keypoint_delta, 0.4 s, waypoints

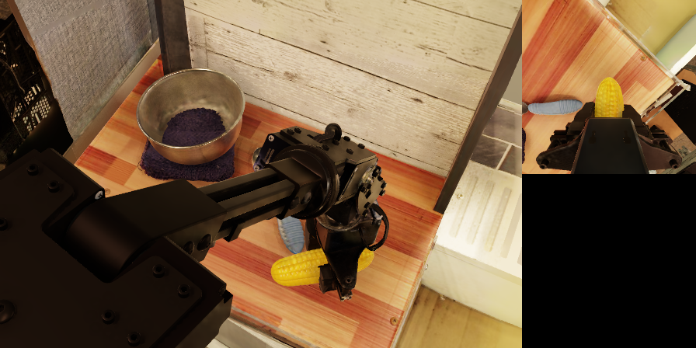R 59 557 263, -1 100 -1, 24 -1 -97, 30. Camera 615, 0 84 54, 100 0 0

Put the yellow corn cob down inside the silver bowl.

R415449611493500484515501530
